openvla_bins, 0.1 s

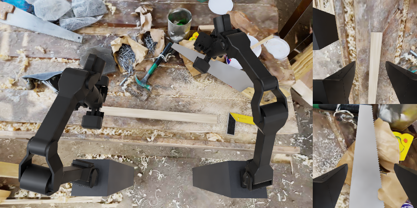R 193 -216 920, -31 -7 95, 51 -85 11, 73. L -201 14 786, 2 32 95, 8 -95 32, 48. Camera 895, -1 -32 -95

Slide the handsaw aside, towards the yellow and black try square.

128 130 135 128 128 128 222 128 128 128 128 128 128 148
